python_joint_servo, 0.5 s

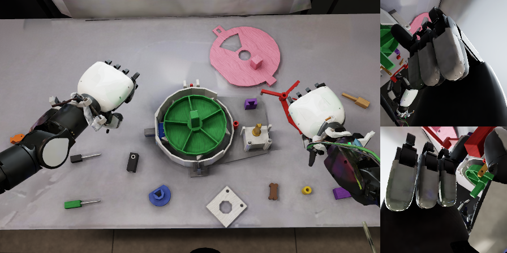R joints -46 -39 42 40 35 -109, 409 -237 107, 9 23 -97, -96 -23 -15, 17, tips 33 90 71, 37 50 76, 25 72 2, 41 69 -11, 56 66 -23. L joints 33 -45 51 146 17 -84, 448 178 135, -6 -45 -89, 89 -42 16, 27, tips 29 -100 73, 32 -51 80, 11 -76 7, 25 -76 -5, 41 -76 -18. Camera 149 -4 856, 33 4 -94, 1 -100 -3
right.servo_j([-0.809, -0.682, 0.736, 0.698, 0.604, -1.907])
right.gripper.move(0.017)
right.move_thumb(0.033, 0.090, 0.071)
right.move_index(0.037, 0.050, 0.076)
right.move_middle(0.025, 0.072, 0.002)
right.move_ring(0.041, 0.069, -0.011)
right.move_little(0.056, 0.066, -0.023)
left.servo_j([0.571, -0.791, 0.882, 2.555, 0.304, -1.472])
left.gripper.move(0.027)
left.move_thumb(0.029, -0.100, 0.073)
left.move_index(0.032, -0.051, 0.080)
left.move_middle(0.011, -0.076, 0.007)
left.move_ring(0.025, -0.076, -0.005)
left.move_little(0.041, -0.076, -0.018)

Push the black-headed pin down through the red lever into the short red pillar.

right.servo_j([-0.805, -0.695, 0.873, 0.096, 0.513, -1.440])
right.gripper.move(0.000)
left.servo_j([0.931, -0.707, 0.783, 2.498, 0.675, -1.678])
left.gripper.move(0.034)
left.move_index(0.031, -0.051, 0.079)
